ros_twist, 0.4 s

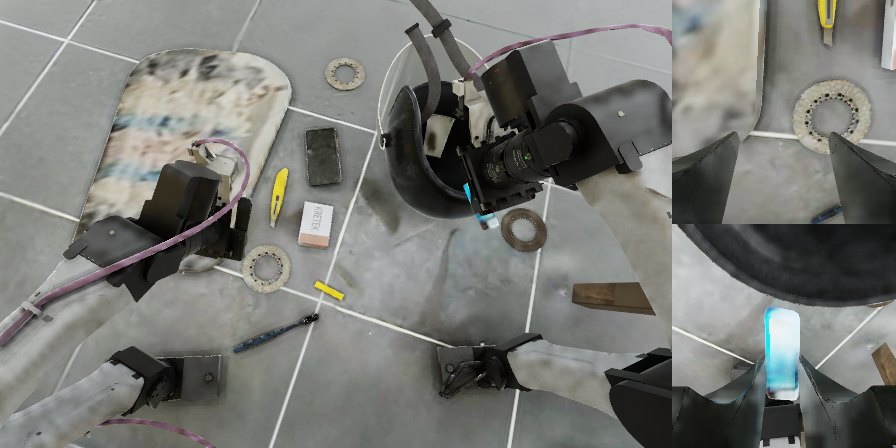R 250 -236 234, 25 -1 -97, 27 -96 8, 22. L 244 181 119, 48 -15 -86, -25 -97 3, 67. Camera 66 3 728, 30 -3 -95, -3 -100 2

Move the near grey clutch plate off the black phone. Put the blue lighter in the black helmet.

right_twist: {linear: {x: 0.116, y: -0.018, z: -0.012}, angular: {x: -0.06, y: 0.04, z: -0.07}}
right_gripper: {position: 0.000}
left_twist: {linear: {x: 0.025, y: 0.018, z: 0.042}, angular: {x: 0.00, y: -0.08, z: 0.00}}
left_gripper: {position: 0.074}
